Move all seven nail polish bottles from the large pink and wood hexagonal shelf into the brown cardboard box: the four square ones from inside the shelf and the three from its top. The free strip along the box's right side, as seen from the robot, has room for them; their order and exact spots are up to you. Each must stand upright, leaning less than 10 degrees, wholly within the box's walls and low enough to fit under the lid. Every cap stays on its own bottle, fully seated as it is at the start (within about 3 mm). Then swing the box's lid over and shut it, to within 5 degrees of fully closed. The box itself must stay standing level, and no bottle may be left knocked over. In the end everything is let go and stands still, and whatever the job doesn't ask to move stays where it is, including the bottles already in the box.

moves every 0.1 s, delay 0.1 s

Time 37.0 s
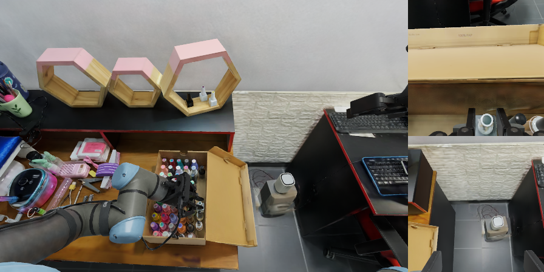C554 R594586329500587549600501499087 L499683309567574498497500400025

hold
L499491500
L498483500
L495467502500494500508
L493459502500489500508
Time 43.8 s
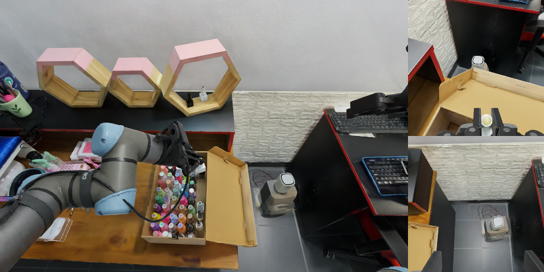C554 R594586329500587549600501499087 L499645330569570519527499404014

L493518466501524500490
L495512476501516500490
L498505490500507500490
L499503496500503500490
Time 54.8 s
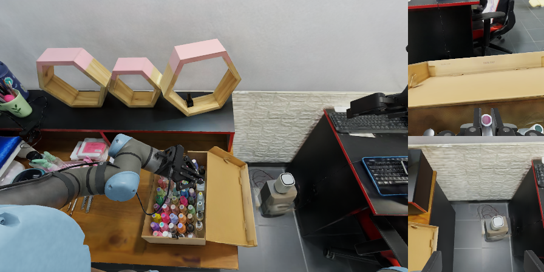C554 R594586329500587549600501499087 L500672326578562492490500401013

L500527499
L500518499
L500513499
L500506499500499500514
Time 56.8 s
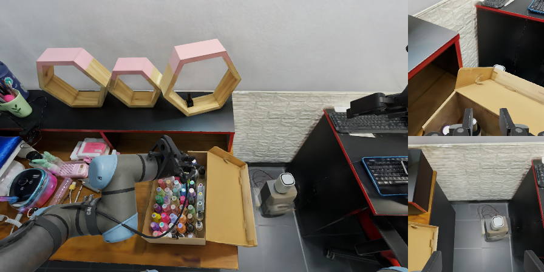C554 R594586329500587549600501499087 L494651338564562546558500419032

L500477561500459499500
L499478563500459500500
L499478562500458500500
L500478562500458500500
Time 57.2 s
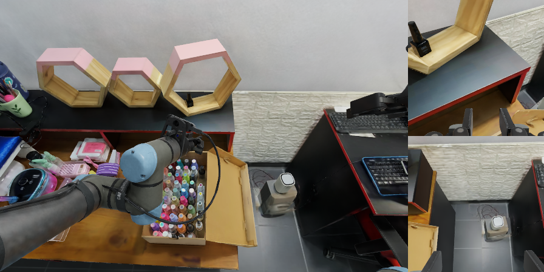C554 R594586329500587549600501499087 L494643360532561572591500459032

L500478561500458500500
L500478560500459500500
L499478560500459500500
L496482553500462500500
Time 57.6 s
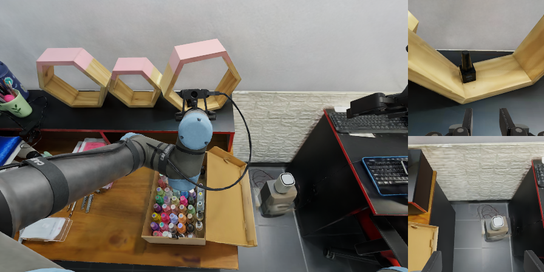C554 R594586329500587549600501499087 L493635382492562578599500511032

L493486548500466500500
L491494533500476500500
L491497523500484500500
L494501509500493500500
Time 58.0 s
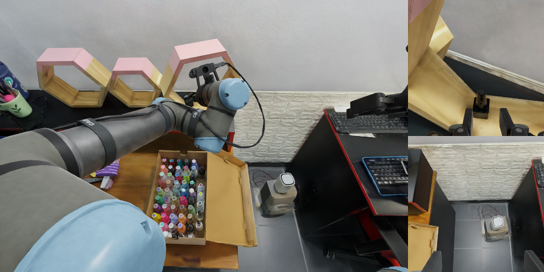C554 R594586329500587549600501499087 L491631398463561569588500548032

L497499504500497500500
hold
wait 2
L496506507
L492511513
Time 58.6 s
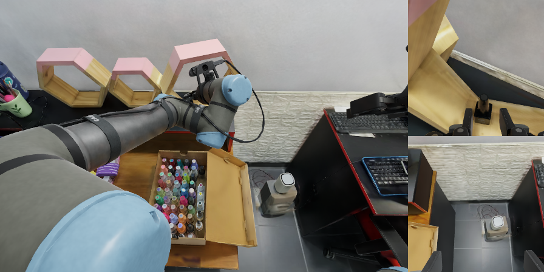C554 R594586329500587549600501499087 L490631400460561568586499552032

L488518521500501500500
L487520523
L489517520
L493512514
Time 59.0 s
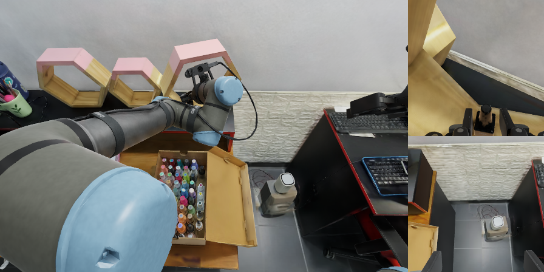C554 R594586329500587549600501499087 L485637406460561568586500551032

L497505507500500500467
L499502504500500500467
L500500501500500500468
L500500501499500500483
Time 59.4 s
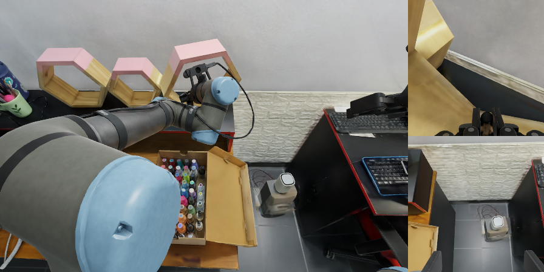C554 R594586329500587549600501499087 L484639409460561568586499551015

L500500501499500500486
L500500501500500500486
L500500500500500500486
hold
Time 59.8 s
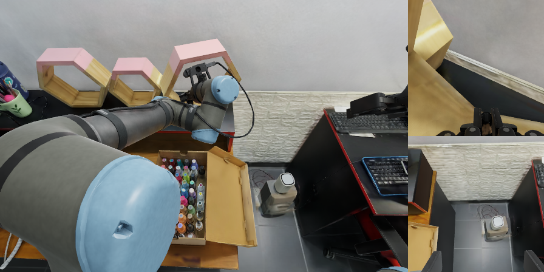C554 R594586329500587549600501499087 L484639409460562568586500551013

L503496494
L506490489
L510485477500505500490
L512483471501510500490
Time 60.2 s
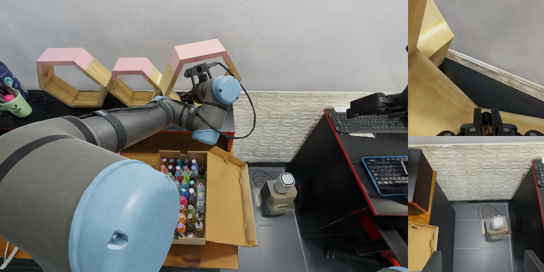C554 R594586329500587549600501499087 L485638407460562568586500551013

L511489464501520500490
L508495464501526500490
L505500458500533500490
L506500455500536500490
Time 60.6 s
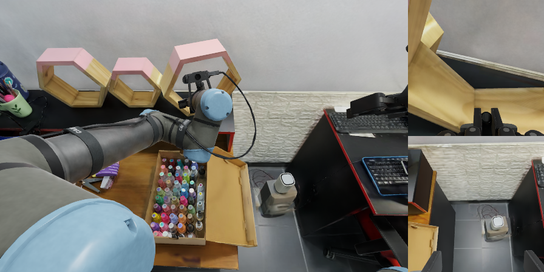C554 R594586329500587549600501499087 L489635394479562576596500527013

L507500451500539500490
L507500451501539500490
L506502451501539500490
L506504452501539500490
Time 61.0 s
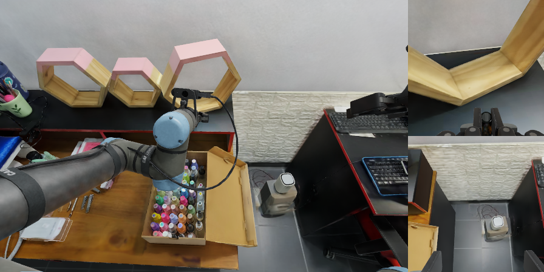C554 R594586329500587549600501499087 L491636379512562577599500485013

L506507453500539500490
L506509453500538500490
L506512454500538500490
L505514455501539499490
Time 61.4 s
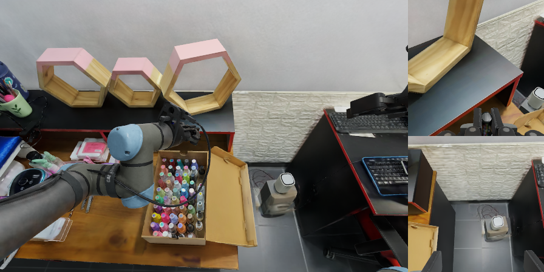C554 R594586329500587549600501499087 L494639359551562560576500435013

L505518456501539499490
L504520456501538500490
L504520462501534500490
L503518468501530500490
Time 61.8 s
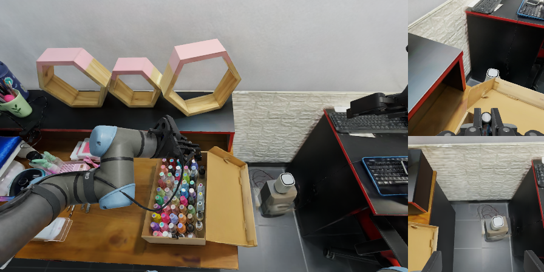C554 R594586329500587549600501499087 L496646343573562529537499407013

L502513479500521500490
L502510485500515500490
L500504494500507500490
L500502498
